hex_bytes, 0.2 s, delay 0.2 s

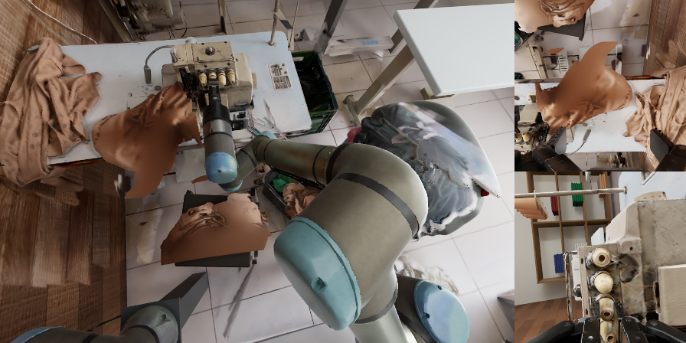R -97 517 443, -15 17 97, -5 98 -18, 17. L -366 266 89, -7 87 49, -99 0 -15, 88. Camera 702, 7 95 30, 100 -8 0

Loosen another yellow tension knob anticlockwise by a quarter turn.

8008008007F8808592F6E800800800800800800000
